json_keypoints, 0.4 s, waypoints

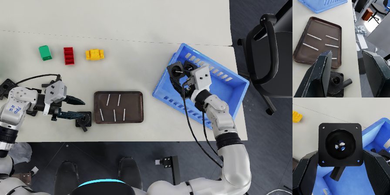R 354 -253 151, 75 42 -52, 43 -90 -10, 53. L 261 58 118, -15 -93 -33, -92 2 38, 39. Camera 141 3 860, 20 -19 -96, -6 -98 18
{"right": {"points": [264.3, -303.5, 212.8, 338.3, -220.6, 154.4, 369.9, -286.3, 147.3]}, "left": {"points": [279.5, 170.3, 157.2, 234.2, 58.8, 129.1, 288.6, 57.9, 106.7]}}

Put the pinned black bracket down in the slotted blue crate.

{"right": {"points": [277.0, -357.0, 212.8, 357.1, -350.5, 122.3, 353.2, -382.2, 122.2]}, "left": {"points": [279.5, 144.2, 177.9, 224.9, 70.1, 95.2, 283.6, 55.8, 91.5]}}
